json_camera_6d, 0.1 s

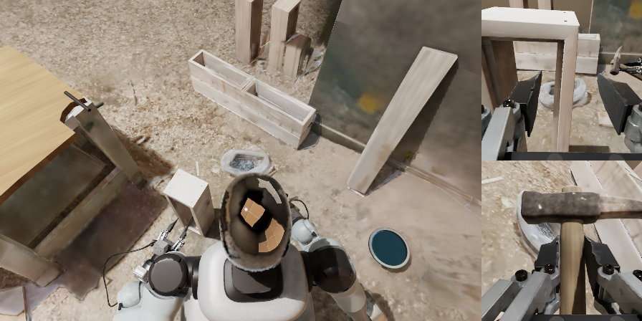R 134 126 1378, -43 -56 71, 64 -74 -20, 19. L -232 250 1123, 46 -73 51, 89 41 -21, 49. Camera 1570, 1 -48 -88
{"right": {"position": [0.134, 0.126, 1.378], "rotation": [-0.637, -0.369, -0.677, 0.641, -0.741, -0.200], "gripper": 0.019}, "left": {"position": [-0.232, 0.250, 1.123], "rotation": [0.056, -0.552, -0.832, 0.888, 0.409, -0.212], "gripper": 0.049}}

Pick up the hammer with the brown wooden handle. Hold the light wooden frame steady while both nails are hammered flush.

{"right": {"position": [0.162, 0.122, 1.435], "rotation": [-0.589, -0.541, -0.601, 0.730, -0.675, -0.107], "gripper": 0.000}, "left": {"position": [-0.232, 0.250, 1.123], "rotation": [0.056, -0.552, -0.832, 0.888, 0.409, -0.211], "gripper": 0.051}}
